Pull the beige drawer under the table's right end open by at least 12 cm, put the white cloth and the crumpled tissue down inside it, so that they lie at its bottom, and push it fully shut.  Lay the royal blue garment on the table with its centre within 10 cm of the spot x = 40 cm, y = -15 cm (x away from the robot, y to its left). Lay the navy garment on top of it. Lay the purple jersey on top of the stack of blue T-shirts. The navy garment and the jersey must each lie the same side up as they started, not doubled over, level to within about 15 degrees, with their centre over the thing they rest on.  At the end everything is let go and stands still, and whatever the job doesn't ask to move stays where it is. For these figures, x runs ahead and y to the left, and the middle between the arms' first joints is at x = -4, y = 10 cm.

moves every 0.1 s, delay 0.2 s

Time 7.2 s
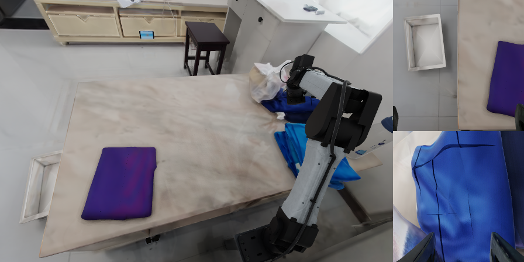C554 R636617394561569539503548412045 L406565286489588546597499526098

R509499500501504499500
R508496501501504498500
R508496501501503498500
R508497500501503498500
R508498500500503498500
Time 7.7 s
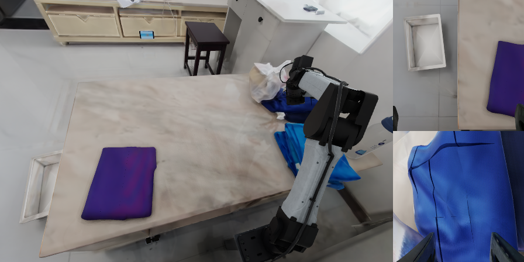C554 R637619395561569538501548412045 L406565286489588546597499526098

R507498500
R505499499
R502500499
hold
hold
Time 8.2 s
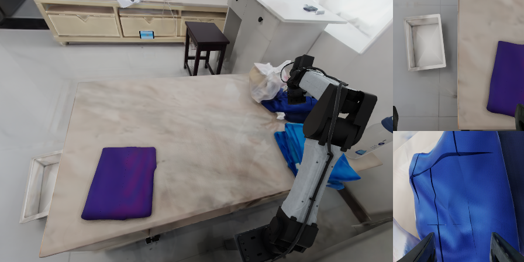C554 R639618395564568536499548412045 L406565286489588546597499526098

hold
R494505492496498501500
R488510484491497501500
R488517484490497501500
R490518488492497501500
R493517493494498500500
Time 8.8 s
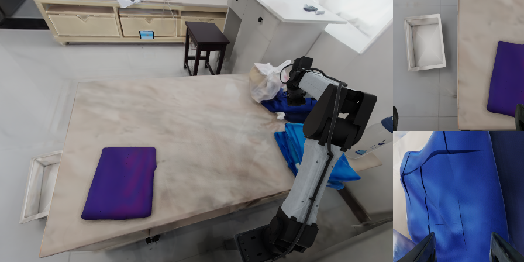C554 R639621393563570533498544410045 L406565286489588546597499526098

R493521494494498500500
R494520495494498500500
R493524494493497501500
R493524495493497501500
R493520495494497501500
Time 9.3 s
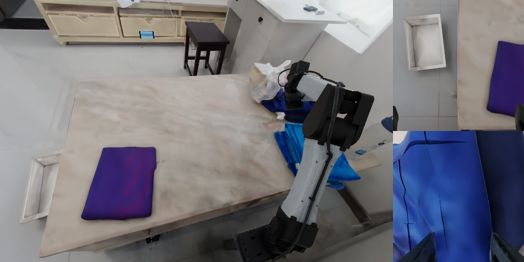C554 R638625391563572530498540408045 L406565286489588546597499526098

R493519495494497501500
R493518495495497501500
R493517495495497501500
R493516495495497501500
R493515496495497501500
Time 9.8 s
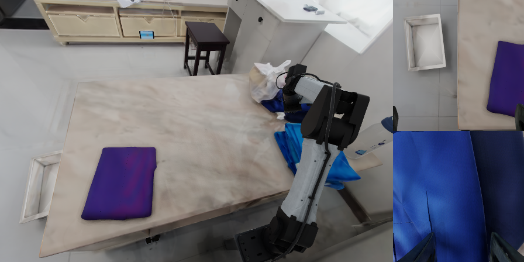C554 R638629390562573528498537407045 L406565286489588546597499526098

R493515493496497501481
R493515491496497501481
R493516488495497501473
R492514487495497502481
R490510491497496502481
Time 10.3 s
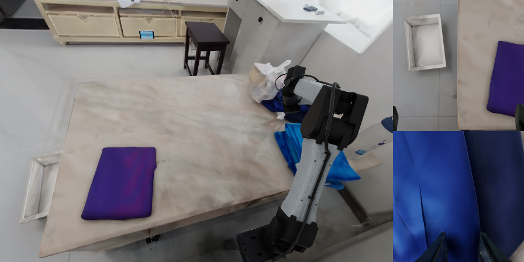C554 R639631390563573527497537407023 L406565286489588546597499526098

R490506493497496502488
R490506494497496503489
R490506494497496503490
R490506494497496503490
R490506494497496503490
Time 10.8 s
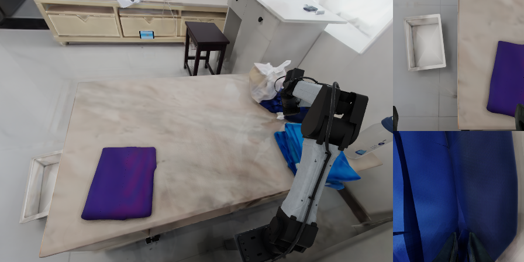C554 R639632388564572526497536407011 L406565286489588546597499526098

R492506496497496502490
R494505498498497502490
R495505499498498502490
R496505499
R497503500
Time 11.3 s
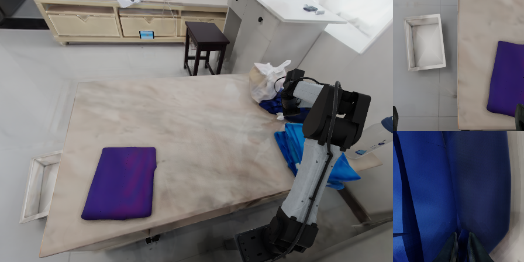C554 R638632387563574526499535406011 L406565286489588546597499526098

R497503500
R497503500
R497503500
R498503500
R498503500
R498502500
R498503500
R498502500
R499502500
R499502500
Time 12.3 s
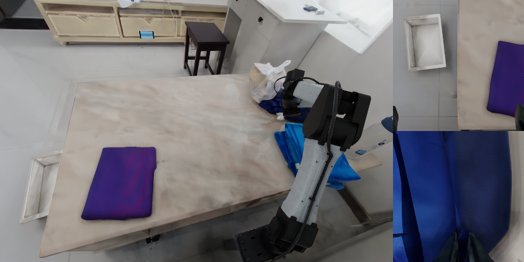C554 R637633387562574526499535406010 L406565286489588546597499526098

R499502500
hold
hold
hold
hold
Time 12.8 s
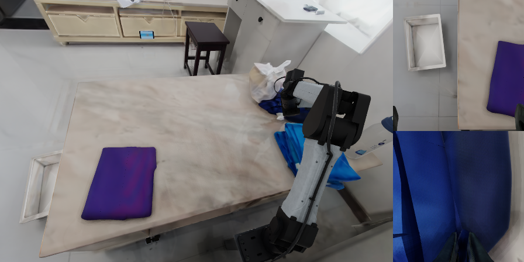C554 R637633387562574526499534406010 L406565286489588546597499526098

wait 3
R500495501509500500490
R500488502517500500490
R500482501522500501490
R501475501524500501490
R503467502527501501490
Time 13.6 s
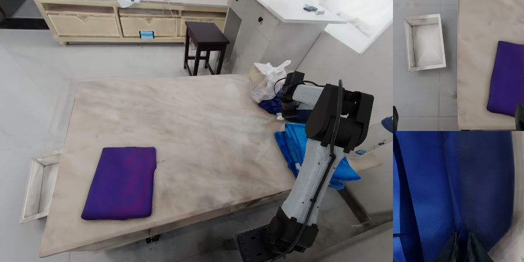C554 R637633387562572532500541409010 L406565286489588546597499526098

R506458504529502501490
R508449505531503500490
R510440506533504500490
R511432507535505499490
R512427507536505499490
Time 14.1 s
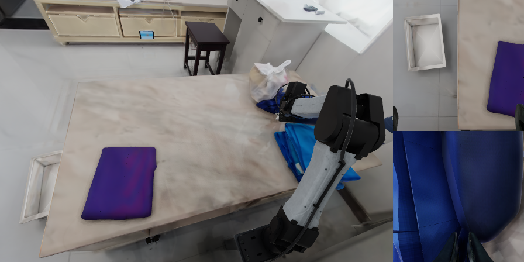C554 R633633387558561555501566425010 L406565286489588546597499526098

R514423505536506499490
R516421502536507499490
R516415501536507499491
R514426501528506499491
R513422500529506500491
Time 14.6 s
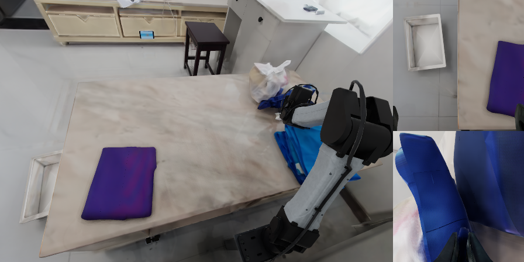C554 R633623389557541571501586449009 L406565286489588546597499526098

R514413498531506499491
R515421496527506499491
R515414495527506499491
R515425494523506499491
R511413491523505499491
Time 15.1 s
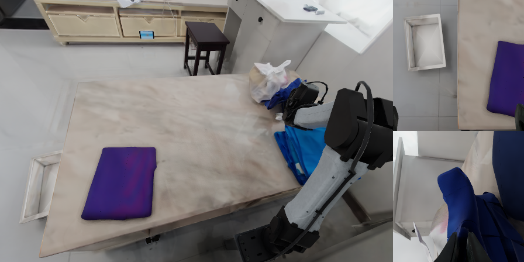C554 R632608391557524578499596472009 L406565286489588546597499526098

R511421491520505499491
R511428491518506499492
R509418490519506499492
R510426491517506499492
R511426492519506498492
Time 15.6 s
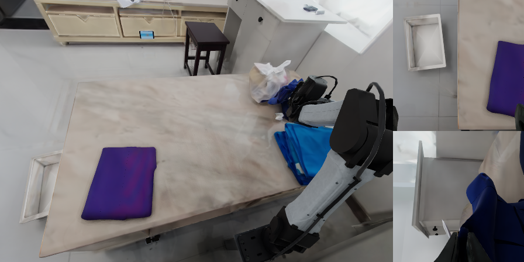C554 R632598391557518580498598480009 L406565286489588546597499526098

R494415488520503498492
R495420489518503498492
R498424489518504497492
R487420486518502498492
R478427484517501499492
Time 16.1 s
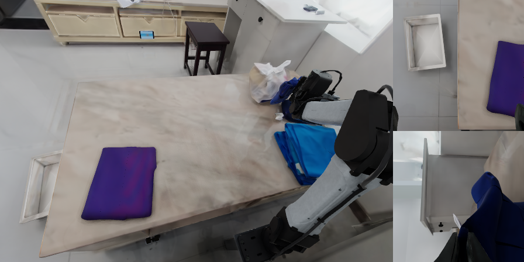C554 R629591390555516582498598482009 L406565286489588546597499526098

R482428485517502499492
R482429485518503499492
R481436484516504500492
R485442484515504500492
R481443485515504500492
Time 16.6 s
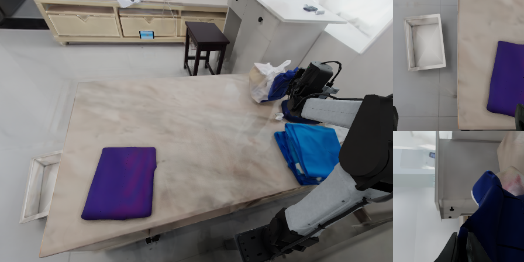C554 R617582389549513586500599486009 L406565286489588546597499526098

R479447484515504501492
R472450484514503501492
R480451486515504501492
R481451486515504502492
R480452486515505502492
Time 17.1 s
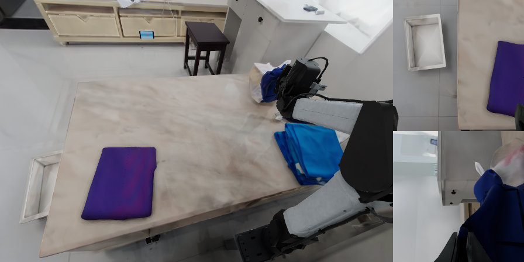C554 R603580388544512589501599486009 L406565286489588546597499526098

R473451486515504502492
R481450487515504503492
R483451487515505503492
R482452487515505504492
R475454487515504504492
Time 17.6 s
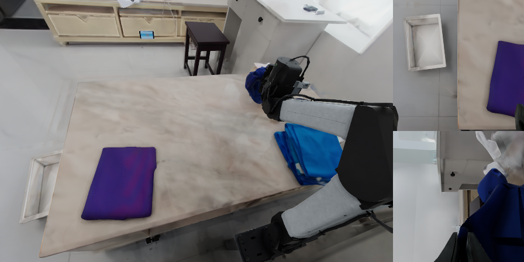C554 R587580388538512592503599485009 L406565286489588546597499526098

R484453488515505504492
R486454489515505505492
R484454490515506505492
R477455491515505506492
R486456492515506506492
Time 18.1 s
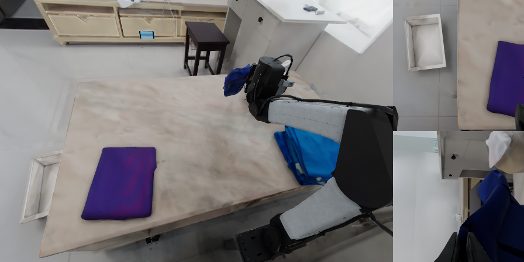C554 R572580387532512594505599486009 L406565286489588546597499526098

R487459497514506506492
R485463501514506506492
R476466504513505507492
R483462505513506507492
R485459508514506508492
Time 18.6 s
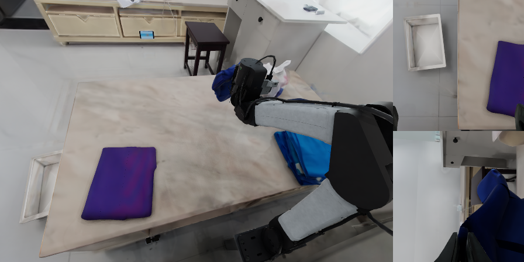C554 R555582386526511596507599487009 L406565286489588546597499526098

R485460511515507508492
R479464513514506509492
R485465510513507508492
R487465512513507509492
R485464515514507509492
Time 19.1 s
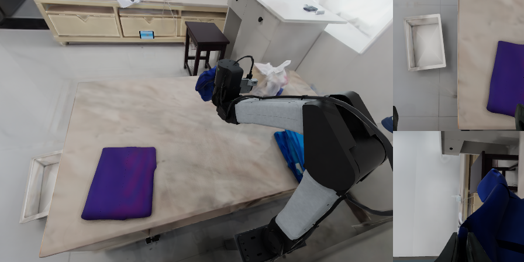C554 R540586390521511597509599487009 L406565286489588546597499526098

R480466518514506510492
R486466514513506509492
R486466514513506510492
R485465517513507510492
R479468519513506510492
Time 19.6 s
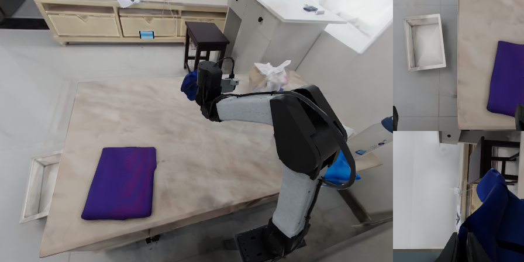C554 R529590394518511598510599487009 L406565286489588546597499526098

R486468515512506510492
R492476504511506509492
R497482496511506510492
R508487485511507510492
R519494475509507508492
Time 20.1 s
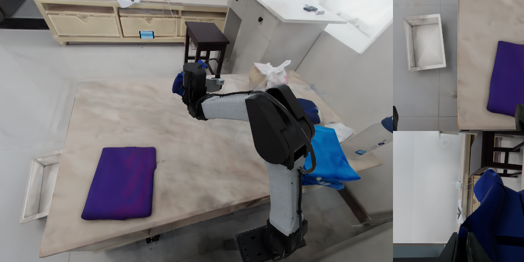C554 R516595399515508598509599490008 L406565286489588546597499526098

R525494477507508507492
R529486477507509507492
R530476475509509509492
R527472478509509509492
R527473478509509509492
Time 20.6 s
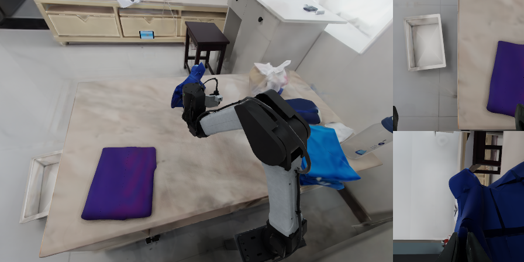C554 R518607389514509599510599489008 L406565286489588546597499526098

R527475477510508509492
R525472481510508509492
R524477481505508506492
R525481480500509504492
R521476486502509505492
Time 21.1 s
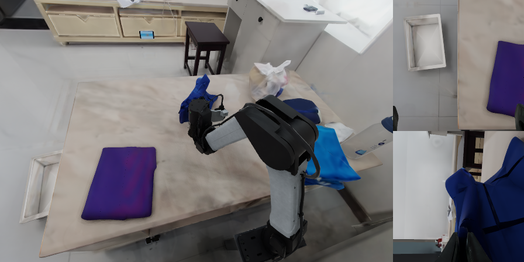C554 R524615379514512598512598486008 L406565286489588546597499526098

R521482486501509505492
R523492482498509502492
R521488487500509503492
R521488489498509501492
R522492488494509498492
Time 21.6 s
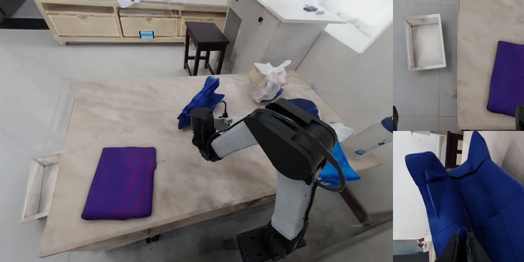C554 R527621370515524596517595474008 L406565286489588546597499526098

R521492487491509497492
R518491489490508496492
R514488491491508497492
R509480496494507499492
R504471502498507501492
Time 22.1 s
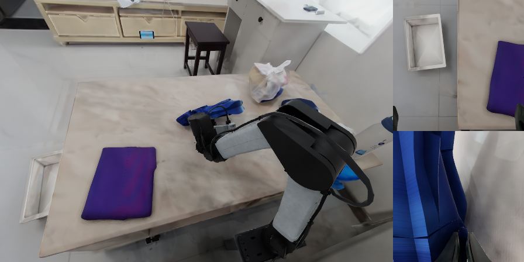C554 R534632361523545586530581450008 L406565286489588546597499526098

R504472503499506501492
R504475503500506501492
R502476506504505502492
R502477507504505502492
R503479505503504501492
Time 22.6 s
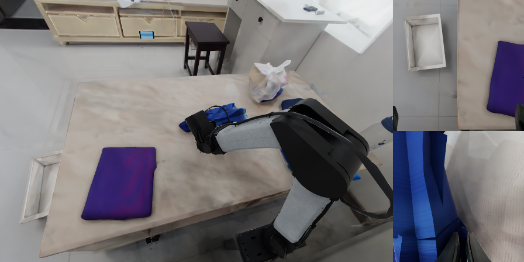C554 R538635353531561573536563431008 L406565286489588546597499526098

R503480504502504500493
R504482504502503500493
R504484504501503499493
R504485503500503499493
R503486504502503499493
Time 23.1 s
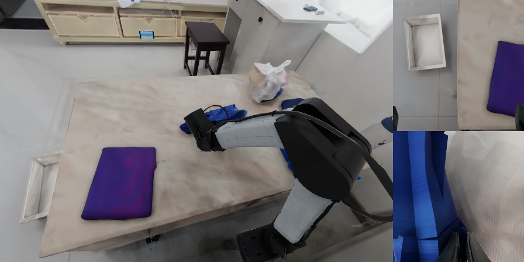C554 R539635351533565568537558427008 L406565286489588546597499526098

R503486506504503500529
R502486507505502501529
R501484509506503501519
R501482511508503501500
R502481512509504501500
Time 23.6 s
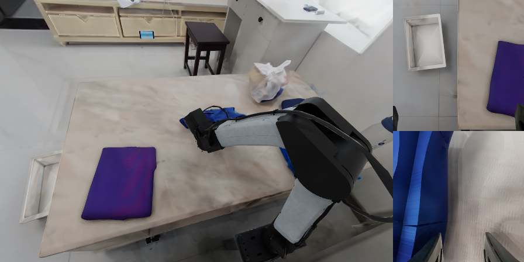C554 R540637349534569563538551423035 L406565286489588546597499526098

R502481512508504501500
R501482511508503501500
R500484510507503502500
R499486508506502502500
R498489506504501502500
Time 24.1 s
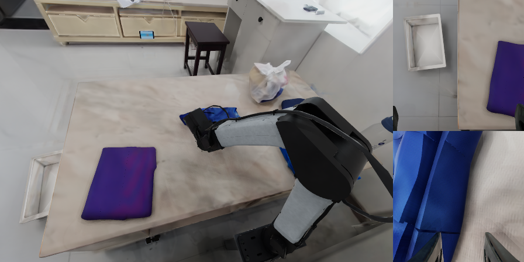C554 R540635349536567565538553424035 L406565286489588546597499526098

R498493504
R499497502
hold
hold
hold
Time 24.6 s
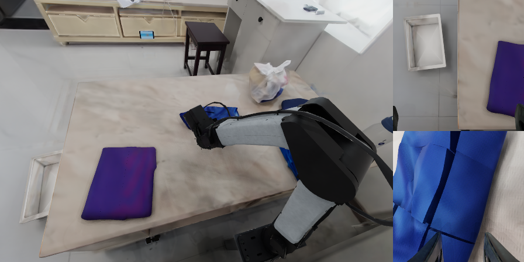C554 R540632351536565567537556426035 L406565286489588546597499526098

hold
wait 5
R497490501502500503500
R495480503505500505500
R491480504500500510500
R488486504494500514500
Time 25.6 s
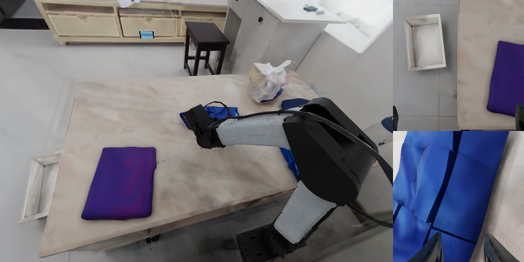C554 R539630352535564568536558427035 L406565286489588546597499526098

R486496503489500516500
R485502502488499516500
R484504500488499515500
R485505499489498514500
R486506499489499513500
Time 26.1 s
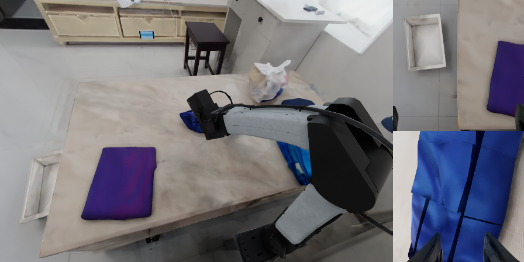C554 R536624354524573564525559423035 L406565286489588546597499526098

R487508498489499512500
R487508498489499511500
R491510497491498507500
R494513496493498504500
R497514495494499501500
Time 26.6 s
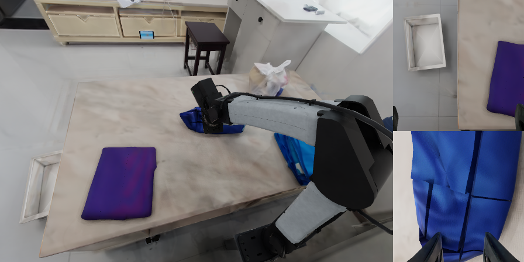C554 R531622355511581557516555418035 L406565286489588546597499526098

R498514495495499499500
R500513496495499499500
R500513496495499499500
R500512496496499498500
R500509498497500499500
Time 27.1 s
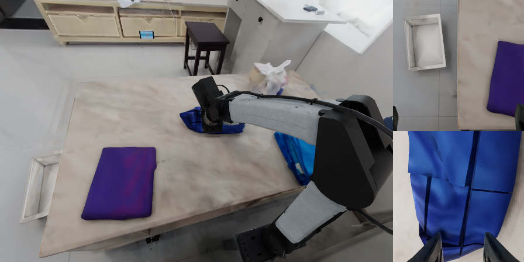C554 R530622355508582556515555418035 L406565286489588546597499526098

R500505499
hold
hold
hold
hold
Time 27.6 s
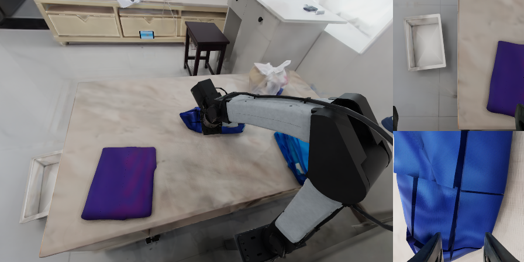C554 R530625354509584553516551416035 L406565286489588546597499526098

hold
R501508499499500499500
R501517498497500498500
R502524498496501497500
R502525497497501497500
R501516499
R502514498499500499500
R503515496498500498500
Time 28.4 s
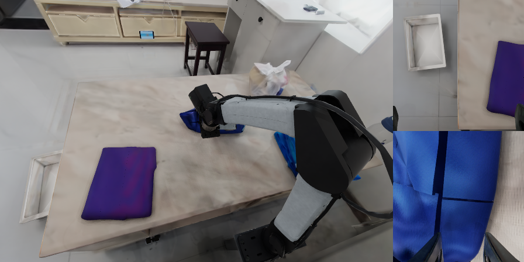C554 R530632354511587549517547413035 L406565286489588546597499526098

R503516495498500498500
R504517494497500497500
R505518493496500497500
R505519492496500497500
R505516493496500497500
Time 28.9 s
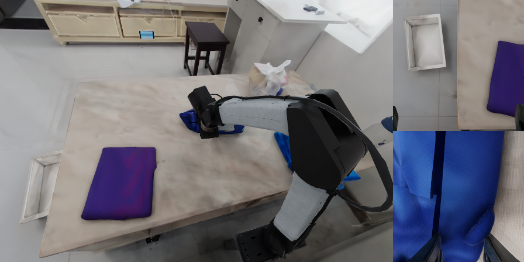C554 R530634354512587549516547413035 L406565286489588546597499526098

R505515493497500497500
R505516490497500497473
R505517487496500498473
R506519484495499497477
R506519484495499497479
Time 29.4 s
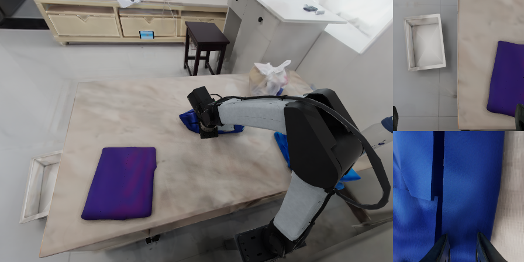C554 R530634355512586550515548413022 L406565286489588546597499526098

R507519484495499497479
R507519484494499497479
R508519484494499497490
R507519484494499497490
R507518485494499497490
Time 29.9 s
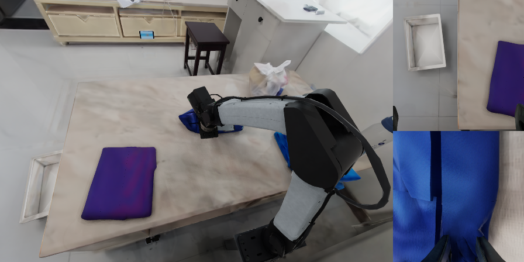C554 R530634355512586550515548414021 L406565286489588546597499526098

R506518485494499497490
R506518485494499497490
R506518485494499497490
R507518486494499497490
R507518486494499497490
R506518486494499498490
R506517486494499498490
R506517486494499498490
R505517485494499498490
